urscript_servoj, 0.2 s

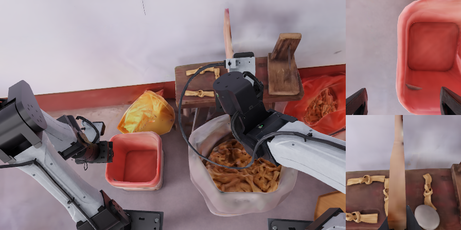R joints 40 85 39 9 30 20, 351 -46 541, 85 7 -52, 8 -100 0, 7. L joints 36 125 34 11 3 31, 221 380 273, 17 5 -98, 8 -100 -3, 71. Camera 3 6 1135, 39 14 -91, 6 -99 -13
servoj([0.6976, 1.4787, 0.6859, 0.1591, 0.5168, 0.3425]) # right
rq_move(237) # right
servoj([0.6318, 2.1825, 0.5902, 0.1861, 0.0606, 0.5475]) # left
rq_move(71) # left

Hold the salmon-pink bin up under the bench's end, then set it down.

rq_move(255) # right
servoj([0.6561, 2.2479, 0.6124, 0.1993, 0.1030, 0.5931]) # left
rq_move(72) # left
